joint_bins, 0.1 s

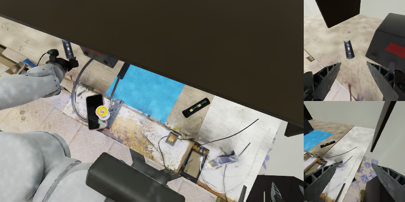R joints 6 51 -33 -120 49 8 34, 245 -406 180, 75 28 -60, 36 -93 1, 82. L joints -15 14 58 -106 -101 -8 33, 333 550 79, 62 43 -66, 58 -81 2, 66. Camera 94 -6 839, 30 16 -94, 46 -89 0

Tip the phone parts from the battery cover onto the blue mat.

128 128 128 128 128 128 128 253 127 109 139 135 106 112 129 194
